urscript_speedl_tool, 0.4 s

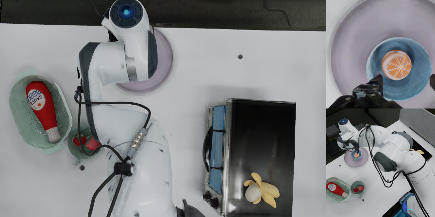R -53 949 246, -1 100 7, -16 -7 98, 62. Camera 1061, 3 100 5, 100 -3 0

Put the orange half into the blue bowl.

speedl(in_tool([0.000, 0.001, -0.065, 0.00, 0.00, 0.00]), a=5)
rq_move(68)
